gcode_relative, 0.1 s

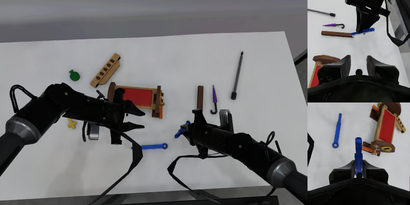R 290 -86 147, 35 44 -83, 88 14 45, 14. L 305 57 228, -3 -71 -70, -100 4 0, 30. Camera 177 18 774, 31 -1 -95, -3 -100 0

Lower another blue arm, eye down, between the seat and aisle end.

T1 G91 G1 X3.2 Y17.9 Z3.7 A3.9 B5.0 C-1.0 S0.0
T2 G91 G1 X0.0 Y0.0 Z0.0 A0.0 B0.0 C0.0 S30.4
